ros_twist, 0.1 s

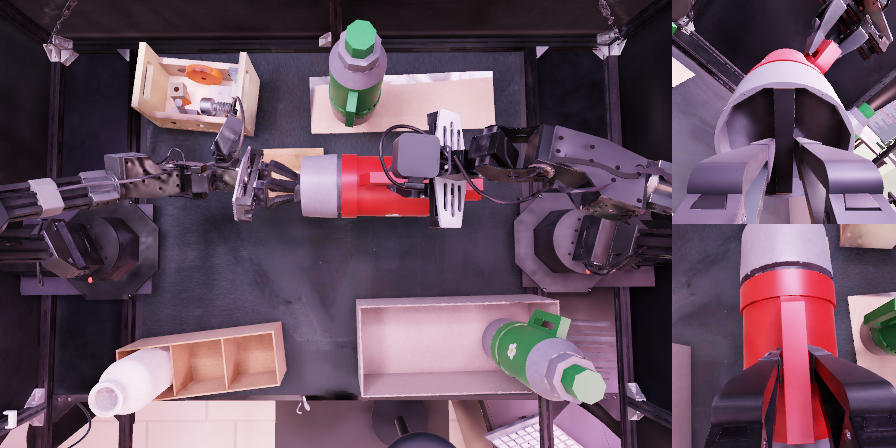R 93 -86 267, 2 64 -77, 100 -1 2, 14. L 93 47 197, -4 -100 -2, -73 2 69, 13. Camera -13 -3 857, 7 0 -100, -2 -100 0

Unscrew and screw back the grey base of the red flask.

right_twist: {linear: {x: 0.000, y: 0.000, z: 0.000}, angular: {x: 0.00, y: 0.00, z: 0.00}}
right_gripper: {position: 0.000}
left_twist: {linear: {x: -0.003, y: -0.002, z: -0.005}, angular: {x: 0.00, y: -0.74, z: -0.02}}
left_gripper: {position: 0.000}
